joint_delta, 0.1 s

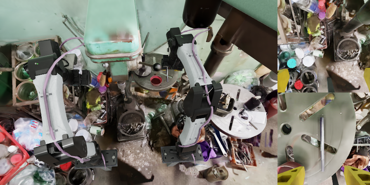R joints 6 105 108 -77 3 13, 394 -187 605, 27 -3 -96, -13 -99 0, 49. L joints 13 78 97 -82 7 11, 281 268 691, 46 -1 -89, 1 -100 2, 94. Camera -138 14 1245, 52 -3 -85, -6 -100 0

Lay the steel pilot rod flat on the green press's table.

R501492499477499501501 L500500500500500500501
